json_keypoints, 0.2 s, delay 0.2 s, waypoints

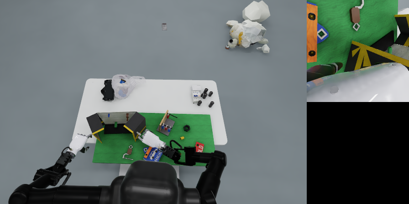R 347 49 165, 13 58 -81, 22 78 59, 59, tips -57 103 188, -61 181 203, -63 120 151, -83 124 141, -103 129 132. L 305 406 176, 21 -39 -90, 94 -18 29, 59, tips 35 102 188, 37 193 197, 43 126 147, 64 131 139, 85 135 132. Camera 34 -18 1286, 47 1 -88, 4 -100 1
{"right": {"points": [331.3, -20.2, 261.9, 338.6, 18.4, 141.8, 356.0, 79.7, 188.7], "thumb": [-56.8, 102.8, 188.5], "index": [-60.7, 181.3, 203.0], "middle": [-63.1, 119.7, 150.6], "ring": [-83.2, 124.5, 140.8], "little": [-103.4, 129.3, 131.8]}, "left": {"points": [280.5, 453.4, 283.8, 342.1, 399.2, 187.8, 268.0, 413.5, 164.6], "thumb": [34.9, 102.0, 187.6], "index": [36.9, 193.2, 196.8], "middle": [43.0, 126.4, 146.6], "ring": [64.4, 131.3, 139.4], "little": [85.4, 134.8, 132.2]}}

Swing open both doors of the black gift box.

{"right": {"points": [364.3, -80.3, 262.9, 369.1, -43.8, 141.0, 381.8, 23.4, 191.2], "thumb": [-56.7, 103.5, 188.3], "index": [-60.9, 180.5, 203.2]}, "left": {"points": [308.6, 510.9, 284.7, 371.4, 456.7, 188.4, 292.7, 472.8, 164.5], "thumb": [35.0, 103.6, 187.7], "index": [37.0, 192.4, 196.9], "middle": [42.9, 126.4, 146.4]}}
